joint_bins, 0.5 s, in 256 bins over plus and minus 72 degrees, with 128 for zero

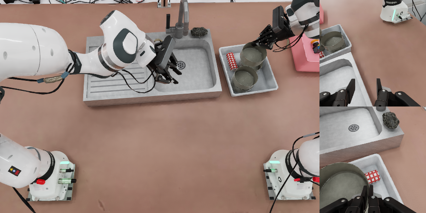R joints 2 15 -4 -125 55 131 -121, 569 -427 162, 13 59 -80, 98 -20 1, 8. L joints -29 10 -23 -123 -58 142 106, 331 -32 259, -21 -66 -72, -93 36 -6, 41. Camera -99 33 1037, 36 1 -93, 0 -100 -1

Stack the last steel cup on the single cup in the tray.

126 131 127 133 126 124 126 1 128 128 128 128 128 128 128 117
